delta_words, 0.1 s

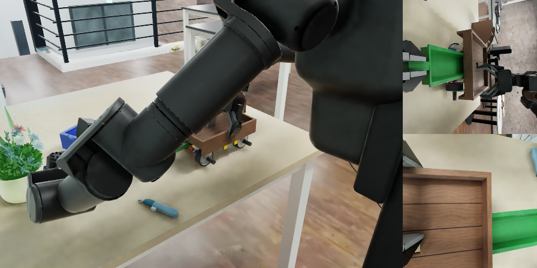R 56 470 891, -24 94 -22, -66 0 76, 84. L -179 480 749, 70 25 67, 69 2 -72, 14. Camera 551, 0 47 88, 100 0 0

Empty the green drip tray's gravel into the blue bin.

R right 0 tipaway 0 close 14 L right 12 away 18 cw 2 close 14
